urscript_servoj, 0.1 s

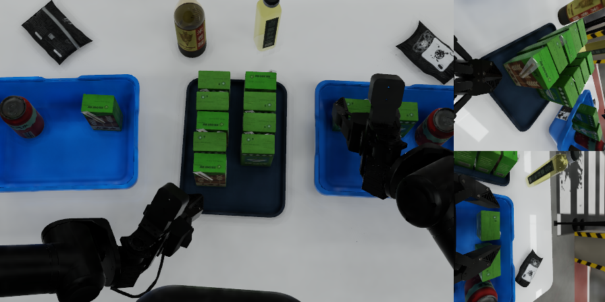R joints -18 -42 30 -101 -73 39 -44, 548 -256 130, 71 -3 -70, -3 -100 1, 70. L joints -50 47 -111 -102 68 -1 34, 368 53 29, 57 -43 -70, -59 -81 1, 0. Camera 134 -10 1176, 28 1 -96, 3 -100 0
servoj([-0.3057, -0.7333, 0.5191, -1.7599, -1.2713, 0.6825, -0.7601]) # right
rq_move(75) # right
servoj([-0.8675, 0.8226, -1.9363, -1.7793, 1.1805, -0.0148, 0.6011]) # left
rq_move(255) # left

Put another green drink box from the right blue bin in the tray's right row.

servoj([-0.3016, -0.7048, 0.5517, -1.6947, -1.2137, 0.6392, -0.7112]) # right
rq_move(74) # right
servoj([-0.8492, 0.8011, -1.9355, -1.7311, 1.1778, -0.0312, 0.5889]) # left
